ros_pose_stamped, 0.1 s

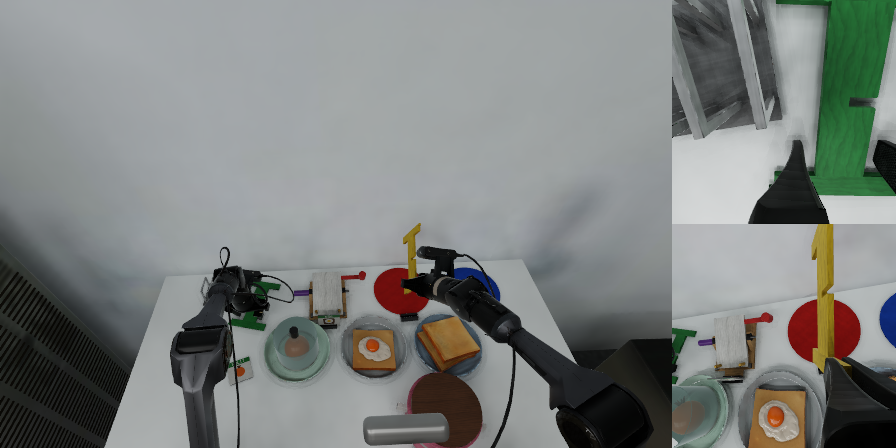R 410 -155 225, 67 16 -72, -2 -97 -23, 6. L 478 311 15, 12 -3 -99, -23 -97 0, 60. Camera -101 59 959, 70 -2 -71, -5 -100 -2
right_pose: {position: {x: 0.4101, y: -0.1555, z: 0.2249}, orientation: {x: -0.927, y: 0.051, z: -0.355, w: 0.106}}
right_gripper: {position: 0.0058}
left_pose: {position: {x: 0.4779, y: 0.3115, z: 0.0146}, orientation: {x: 0.991, y: -0.116, z: 0.064, w: 0.008}}
left_gripper: {position: 0.0604}

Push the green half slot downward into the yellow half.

right_pose: {position: {x: 0.4102, y: -0.1556, z: 0.2249}, orientation: {x: -0.928, y: 0.051, z: -0.355, w: 0.105}}
right_gripper: {position: 0.0000}
left_pose: {position: {x: 0.4781, y: 0.3093, z: 0.0125}, orientation: {x: 0.990, y: -0.118, z: 0.069, w: 0.008}}
left_gripper: {position: 0.0607}
